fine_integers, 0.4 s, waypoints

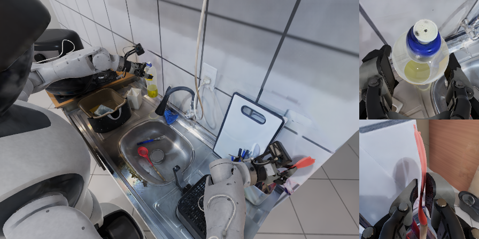R 611 -471 265, 82 -57 -1, -57 -82 -7, 9. L 585 305 299, 80 -33 -50, -38 -93 0, 67. Camera 127 -417 809, 48 50 -72, 73 -69 1
61117,-47078,26462,18898,-6654,19014,900,58541,30547,29903,25160,-4899,14544,6685

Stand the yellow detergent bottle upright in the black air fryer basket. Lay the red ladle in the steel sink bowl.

61253,-47062,26804,18778,-6683,19070,0,58538,30558,30049,25152,-4902,14572,5804
